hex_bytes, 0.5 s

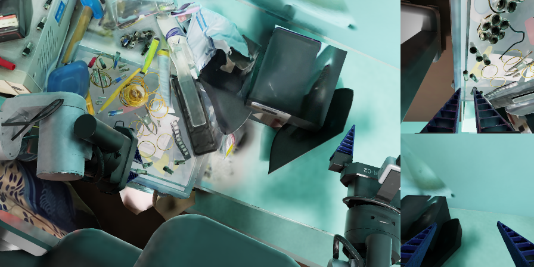R 331 891 187, 25 26 93, 96 1 -27, 103. L -126 976 143, 22 98 -1, 25 -4 97, 22. Camera 1084, 0 98 21, 100 0 0

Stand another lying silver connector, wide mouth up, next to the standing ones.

8008008008008008000008467F39067E879E601C55
